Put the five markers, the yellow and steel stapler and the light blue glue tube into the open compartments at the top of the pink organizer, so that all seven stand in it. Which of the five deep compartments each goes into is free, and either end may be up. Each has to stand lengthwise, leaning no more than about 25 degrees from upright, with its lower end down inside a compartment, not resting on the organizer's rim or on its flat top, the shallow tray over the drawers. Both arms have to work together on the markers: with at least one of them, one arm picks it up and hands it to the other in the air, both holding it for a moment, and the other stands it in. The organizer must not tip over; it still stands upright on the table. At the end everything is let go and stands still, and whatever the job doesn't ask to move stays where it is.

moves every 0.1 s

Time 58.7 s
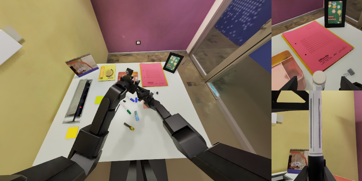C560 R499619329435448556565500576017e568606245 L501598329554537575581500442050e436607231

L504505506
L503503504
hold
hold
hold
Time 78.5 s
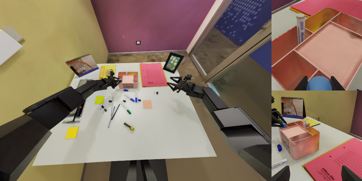C560 R562616340419507558558500582059e614585244 L465639359569542558564500424026e403574275

hold
hold
L499500500500501500521
L499500500500501500521
L498501501499500501515
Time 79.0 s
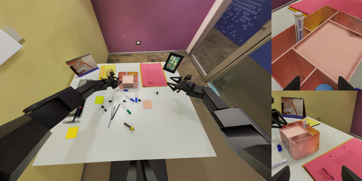C560 R562616340419507558558500582059e614585244 L465640358570543558564500423045e403574275

hold
L500497502
L500497502
hold
L497496498
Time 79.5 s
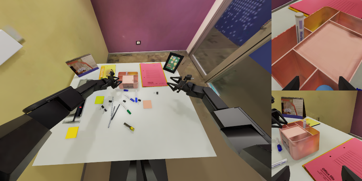C560 R562616340419507558558500582059e614585244 L465639359570543557564500423045e403574275

L495492495
L491481486499502501507
L485474477498504503507
L491480465493515512500
L505488457488526520500
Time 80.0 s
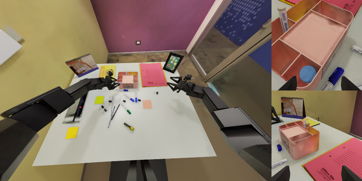C560 R562616340419507558558500582059e614585244 L462635349570554546555498417052e395569271

L517487459491530523500
L520486461494529524500
L519492453495529525500
L520496449496530525500
L525496448499530525500
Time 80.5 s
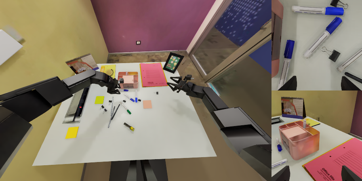C560 R562616340419507558558500582059e614585244 L468634325540592500502500400052e396560281

L530495449502531524500e520504517
L536496446504533522500e526511517
L535498448506532521500
L528500451510532522500
L526499457513533521500
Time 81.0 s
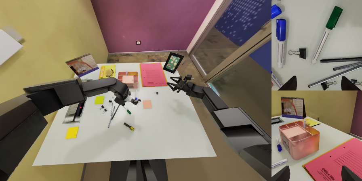C560 R562616340419507558558500582059e614585244 L478635302491600504450499413052e410563290

L525503459514531519500e546506524
L524508463515530517500e555497531
L513516477508519510500
L505524489501508502500
L495523498e508501503
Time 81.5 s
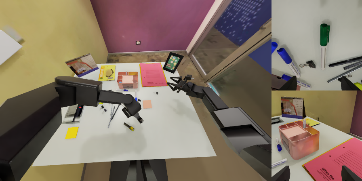C560 R562616340419507558558500582059e614585244 L486642291479594525425501434052e428565299

L493520497499498502500e510497506
L496509501
L502503503
L502502501
Le505496504
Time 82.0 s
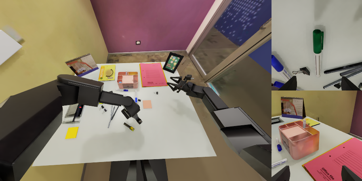C560 R562616340419507558558500582059e614585244 L485646291477594525426499433052e430564300

Le505496504
hold
hold
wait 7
L500504499
L500509499
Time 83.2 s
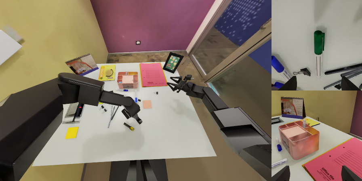C560 R562616340419507558558500582059e614585244 L485647291477594525426500433052e432564300

L500520499500498501500
L500531497500496501500e513513496
L499536496500497502500e514515494
L496534500
L495527500
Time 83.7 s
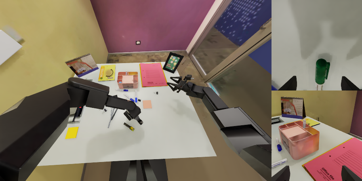C560 R562616340419507558558500582059e614585244 L486660290477594524428500431052e437569298

L494520500
L497512501
L498507500
L499504499e497505495
L498503499e496505495
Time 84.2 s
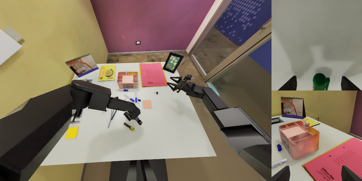C560 R562616340419507558558500582059e614585244 L486664290475594524428499431052e438572297

L498503498
L497501501
L497501501
L497501501
L498501501
L498501501
L498500500500500500483
L498499500500500500483
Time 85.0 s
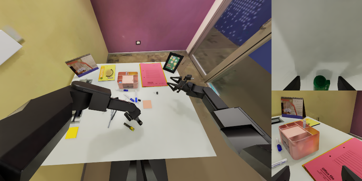C560 R562616340419507558558500582059e614585244 L486664290476594525428499431038e438573296

L497499500500500500481
L498499500500500500491
L497499500500500500491
L497499500
L497499500500500500494
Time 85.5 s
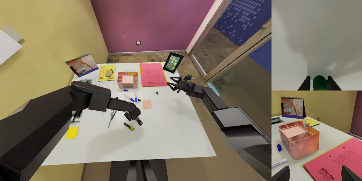C560 R562616340419507558558500582059e614585244 L486664290476594525428499431019e438573296

L498499500
L498500500500500500494
L499500500500500500495
L499499500500500500492
L499499500500500500492
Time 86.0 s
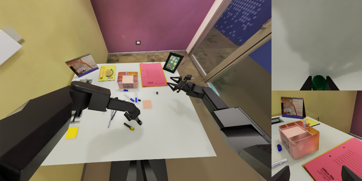C560 R562616340419507558558500582059e614585244 L485664291476594525428499431016e437572297

L500496500500500500493
L501493500
L503475504499499499490
L504459509498497498490
L510443529497489491490
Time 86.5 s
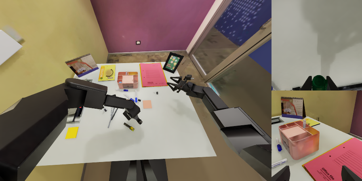C560 R562616340419507558558500582059e614585244 L485654291476595519432497427016e433567298

L512438537493482486490
L511441547494477483490
L511447550494474481490
L510453551495473479490
L509455556498473480490
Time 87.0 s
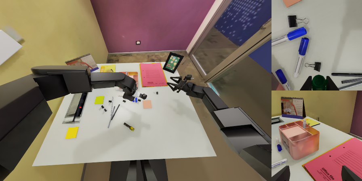C560 R562616340419507558558500582059e614585244 L492628311505600499468501405016e418552301

L506458560499472481490
L509460562500473480490
L509463563502473480490
L508465564504472480490
L508467562506473479490
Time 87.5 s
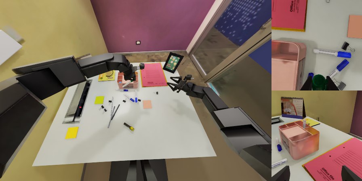C560 R562616340419507558558500582059e614585244 L498609341541590514518507402016e412549299

L508470562507473480490
L508476558509472480490
L511480555511472480490e512528494
L518484547513474481490e521536494
L523486543516474480490
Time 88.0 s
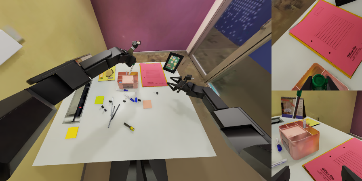C560 R562616340419507558558500582059e614585244 L499596372550564559568513428016e414558296

L521498536516476483490
L517510533514479487490
L514525516506489493490
L510533503499497498490
L503526500
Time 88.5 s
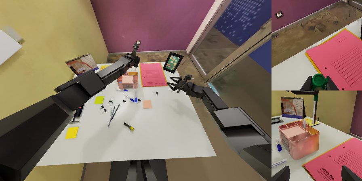C560 R562616340419507558558500582059e614585244 L503601383541544580585512449016e426570295

L502520500
L508511499
L511507498
L512504497
L511503497
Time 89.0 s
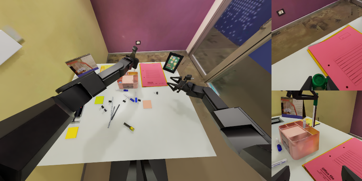C560 R562616340419507558558500582059e614585244 L501605384540545580586512450016e427571294

L511503497
L511503497
L510503497
L508502497
L504502499
hold
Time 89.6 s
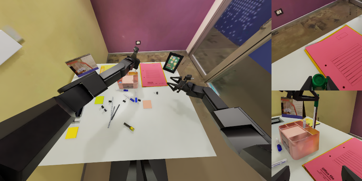C560 R562616340419507558558500582059e614585244 L504606383541545579586512449016e428571294

hold
hold
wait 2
L500504500
L500509499
L499521499
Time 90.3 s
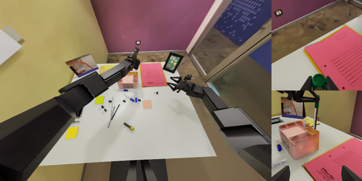C560 R562616340419507558558500582059e614585244 L504607383542544580585512449016e429572294

L500529498
L499535499
L498536499
L496535500
L495535500
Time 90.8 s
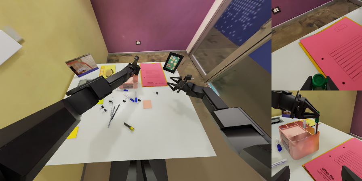C560 R562616340419507558558500582059e614585244 L505623383542544579585511449016e434576293

L495529501
L496524501
L497514501
L498509500
L498504500
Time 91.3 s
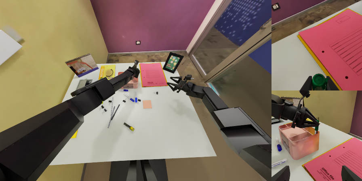C560 R562616340419507558558500582059e614585244 L504631383541545579585511449016e438577293

L498502500
hold
hold
L500501500499500500531
L499500500499500500531
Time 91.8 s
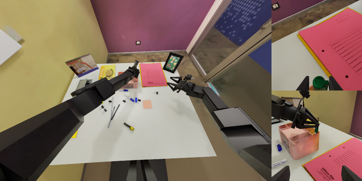C560 R562616340419507558558500582059e614585244 L504631383541545579585511449023e438577293

L499499500500500500524
L500499501500500500505
hold
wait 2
L498495498
L497492495
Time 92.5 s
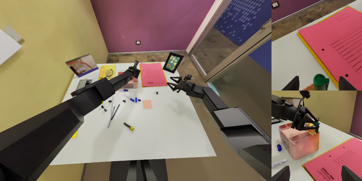C560 R562616340419507558558500582059e614585244 L505630382541546579585511449046e436577292

L495481487
L487477481500501500500
L485484470491513506500
L489490462483524511500
L487489467484527514500
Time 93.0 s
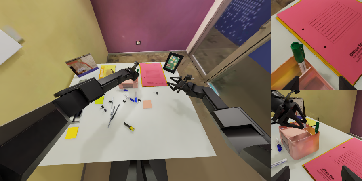C560 R562616340419507558558500582059e614585244 L503629368549563560573508432046e424574290

L487487473487527516500
L488494470488527519500
L488500465489527521500
L487503463491527522500e500480512
L487503464493527523500e504483511
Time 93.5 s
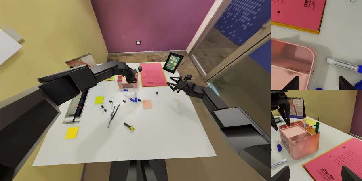C560 R562616340419507558558500582059e614585244 L498628349541590516526505404046e419559298

L490504464496527524500
L494503464498529523500
L502501465501531522500
L502503466504531523500
L502504468506531522500
